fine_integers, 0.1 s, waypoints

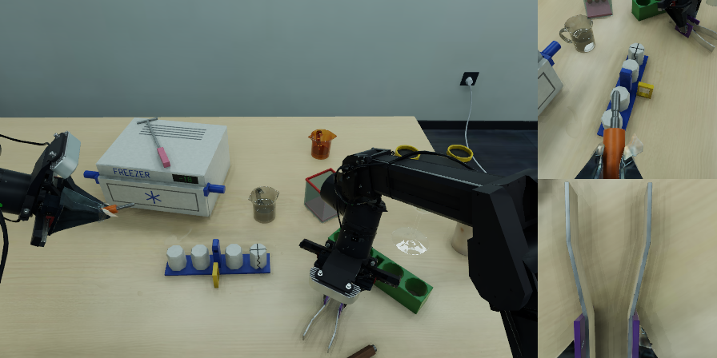R 326 -90 20, -38 22 -90, 49 87 0, 29. L 371 284 196, 25 -80 -55, -95 -30 0, 13. Camera -34 30 605, 76 0 -65, -1 -100 0
32634,-9031,2000,-6790,-26129,-1607,2934,37079,28380,19603,19037,-13960,10225,1264

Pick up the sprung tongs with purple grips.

32626,-9039,2012,-6791,-26126,-1600,2616,37026,28351,19613,19022,-13998,10216,0
